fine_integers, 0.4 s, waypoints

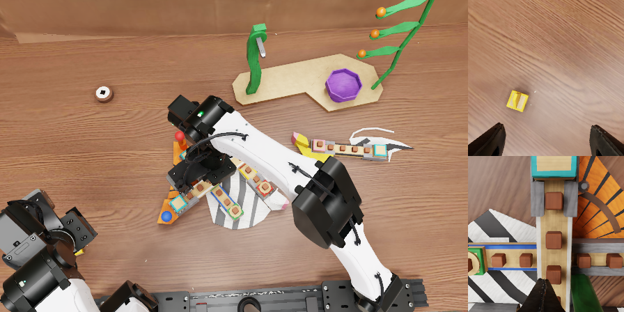R 280 93 99, -17 12 -98, 81 58 -7, 0. L 164 378 185, 41 28 -87, 57 -82 0, 60. Camera 44 46 888, 34 -2 -94, -6 -100 0
28041,9327,9867,-13544,-25962,-414,0,16426,37784,18458,-27612,-8689,-7377,5979

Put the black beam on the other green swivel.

28578,9929,12125,-13514,-26085,-1172,0,16407,37764,18436,-27619,-8689,-7363,5962
